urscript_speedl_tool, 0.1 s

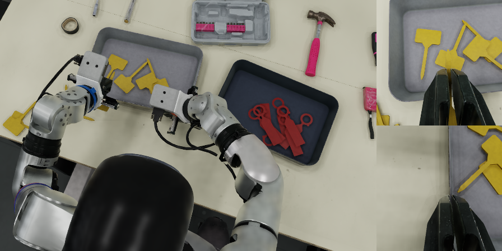R -54 888 321, -59 77 24, 26 -11 96, 3. L -180 838 373, 25 73 64, 94 -1 -35, 5. Camera 925, 0 95 31, 100 0 0

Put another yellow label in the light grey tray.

speedl(in_tool([0.000, 0.000, 0.000, 0.00, 0.00, 0.00]), a=5) # right
rq_move(255) # right
speedl(in_tool([0.100, -0.036, 0.110, 0.09, 0.01, 0.02]), a=5) # left
rq_move(255) # left
